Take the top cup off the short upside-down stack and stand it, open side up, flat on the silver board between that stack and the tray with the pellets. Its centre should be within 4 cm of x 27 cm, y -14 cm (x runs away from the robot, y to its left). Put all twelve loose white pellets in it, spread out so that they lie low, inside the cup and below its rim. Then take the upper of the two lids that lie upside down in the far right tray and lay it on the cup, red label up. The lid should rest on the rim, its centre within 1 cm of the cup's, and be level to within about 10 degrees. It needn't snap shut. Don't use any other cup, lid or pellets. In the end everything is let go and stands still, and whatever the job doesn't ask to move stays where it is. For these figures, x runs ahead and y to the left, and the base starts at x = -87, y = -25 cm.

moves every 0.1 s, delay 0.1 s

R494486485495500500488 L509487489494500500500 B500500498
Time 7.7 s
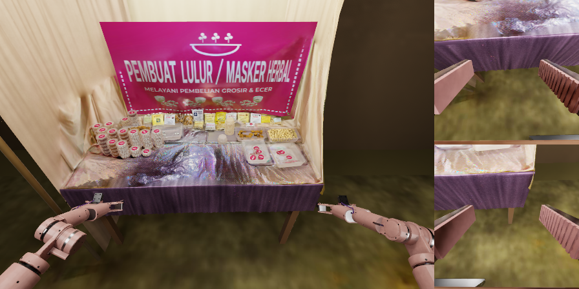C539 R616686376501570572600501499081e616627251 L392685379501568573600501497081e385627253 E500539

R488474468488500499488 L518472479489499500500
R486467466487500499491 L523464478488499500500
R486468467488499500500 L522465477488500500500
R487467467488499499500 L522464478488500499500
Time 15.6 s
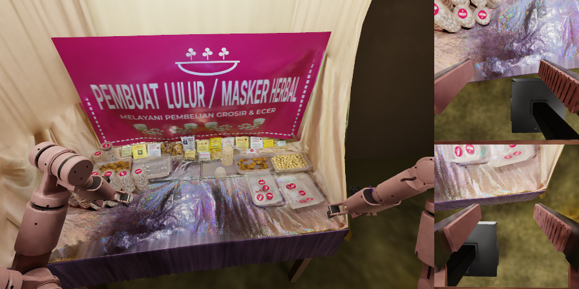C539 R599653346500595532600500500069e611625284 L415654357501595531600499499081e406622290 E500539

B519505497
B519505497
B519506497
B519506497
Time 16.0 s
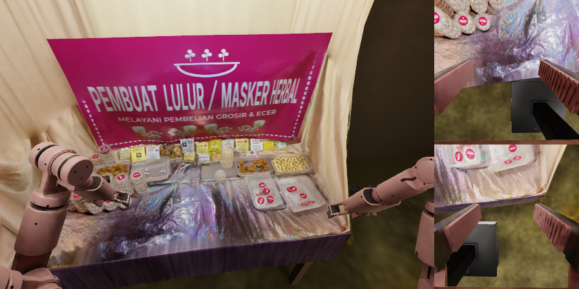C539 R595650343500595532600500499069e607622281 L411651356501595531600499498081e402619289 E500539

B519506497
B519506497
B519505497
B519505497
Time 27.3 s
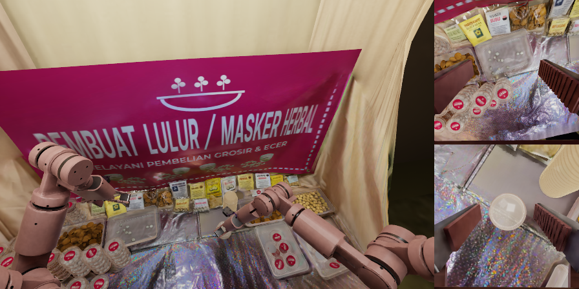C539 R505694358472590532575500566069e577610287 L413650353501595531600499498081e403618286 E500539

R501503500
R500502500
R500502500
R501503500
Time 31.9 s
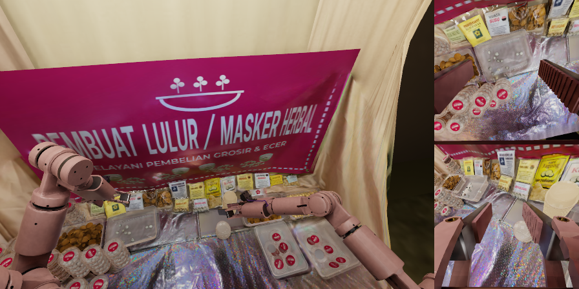C539 R504663357433563538569534564042e602621276 L413650353501595531600499498081e403618286 E500539

hold
R500506500500500497527
R500513500500500493527
R499514501499499492519
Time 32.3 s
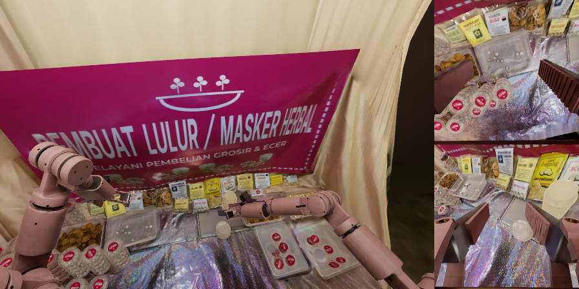C539 R505665357435566538570531564057e601621276 L413650353501595531600499498081e403618286 E500539

R499513501499499492500
R499508501500500495500
R499508500500500495500
R500512500499499493500
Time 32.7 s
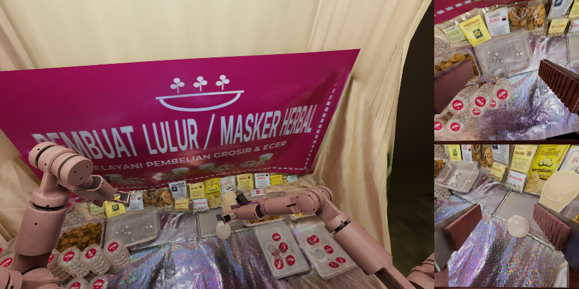C539 R504670357442572537572525565068e596619279 L413650353501595531600499498081e403618286 E500539

R498513500499499493500
R498513501499500493500
R499509500499500495500
R499507500500499495500
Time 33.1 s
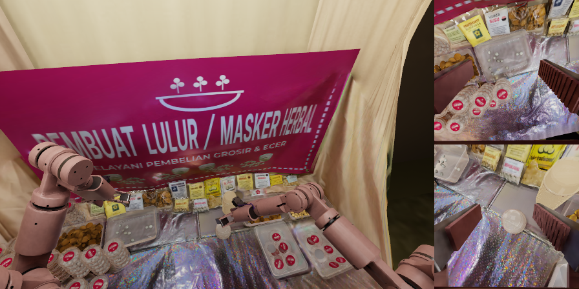C539 R504676358450579536574518565068e591618282 L413650353501595531600499498081e403618286 E500539

R499510501500499494500
R498510501499500494500
R499509500499500495500
R499507500500500496500
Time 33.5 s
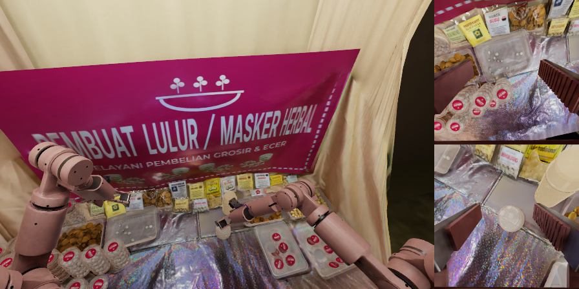C539 R504680358456583535575512565068e587616284 L413650353501595531600499498081e403618286 E500539

R499507500500500496500
R499505500500499497500
R500505500499500497500
R500505500499500497500
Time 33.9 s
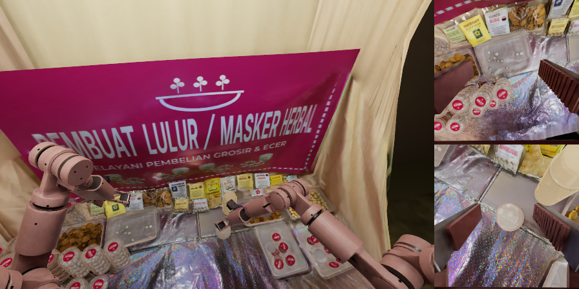C539 R504683358461585534575509565068e584614285 L413650353501595531600499498081e403618286 E500539

R499504500500500497500
R499504500
R499504500500500498500
R500504500500499498500
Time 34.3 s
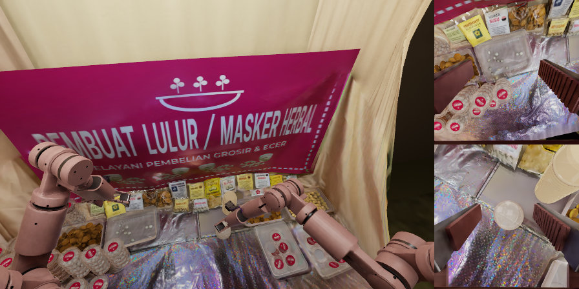C539 R504685358464587534576506565068e582613286 L413650353501595531600499498081e403618286 E500539

R500503500500499498500
R500503501
R499503500499500498500
R500503500
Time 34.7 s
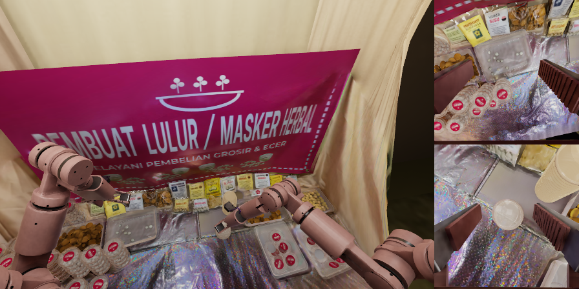C539 R504686358466588533575504565068e581612286 L413650353501595531600499498081e403618286 E500539

R499501501
R500502500500500499500
R500503500500500498500
R500503500
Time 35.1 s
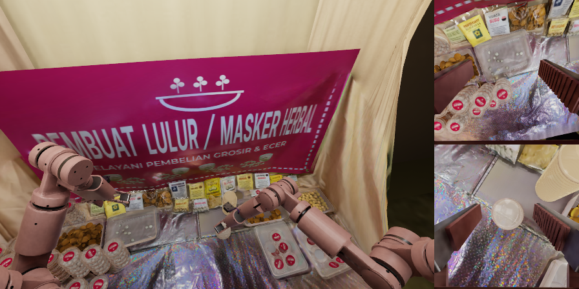C539 R504687358468589532575503566068e579611287 L413650353501595531600499498081e403618286 E500539

R500502500500500499500
R500502500500500498500
R499502500
R499502500500500499500
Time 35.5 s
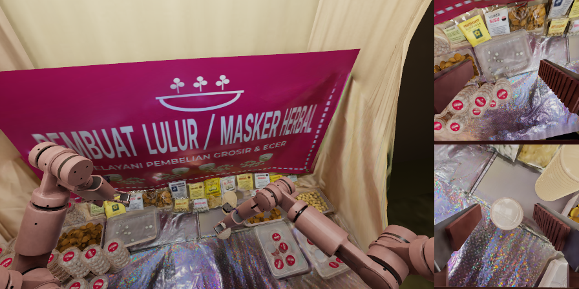C539 R504688358470590532575501566068e578611288 L413650353501595531600499498081e403618286 E500539

R500502500
hold
hold
hold
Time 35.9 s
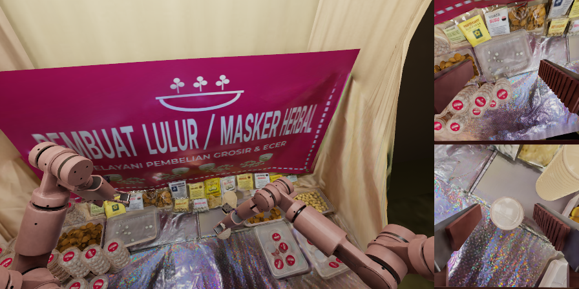C539 R504689358471590532575501566068e577610288 L413650353501595531600499498081e403618286 E500539

hold
R500501500
R500502500
R500502500
R501503499
R501503499
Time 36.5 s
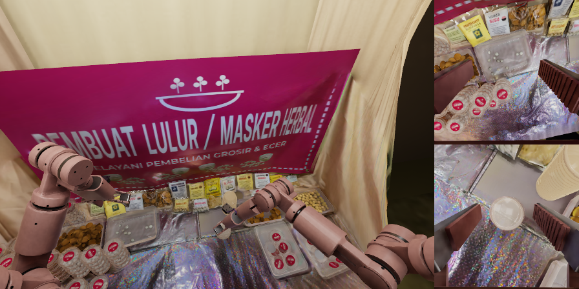C539 R504689358471590533575501566068e577610288 L413650353501595531600499498081e403618286 E500539

R500503499
R500503499500500499500
R500503500
R500503500
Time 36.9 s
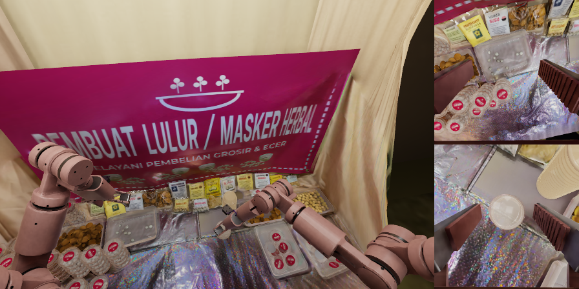C539 R504691358472590532575500566068e577610288 L413650353501595531600499498081e403618286 E500539

R501502499
R501502499
R500503500
R500502500
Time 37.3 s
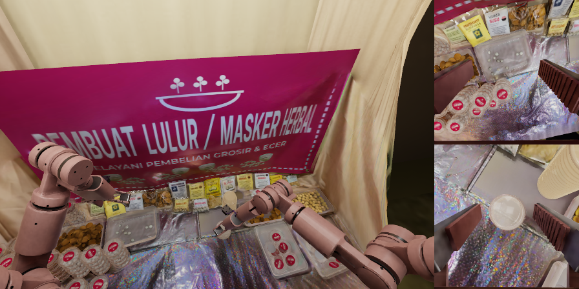C539 R504691358472590533575500566068e577610288 L413650353501595531600499498081e403618286 E500539

R500502499
R500502500
R500503500
R500503500
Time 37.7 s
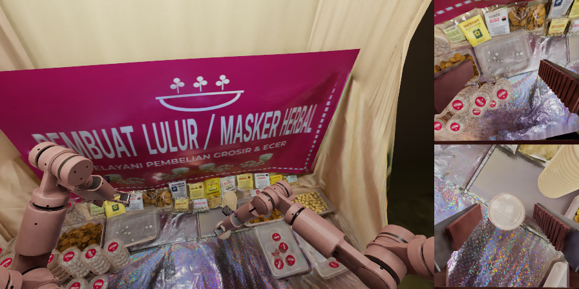C539 R504692358472590533576500565068e577610288 L413650353501595531600499498081e403618286 E500539

R500503500
R500502499
R500502499
R500503500
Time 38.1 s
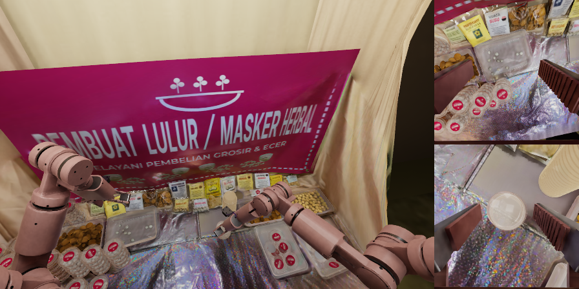C539 R504693358472590533576500565068e576610287 L413650353501595531600499498081e403618286 E500539

R500503500
R500503500
R500503500
R500503500
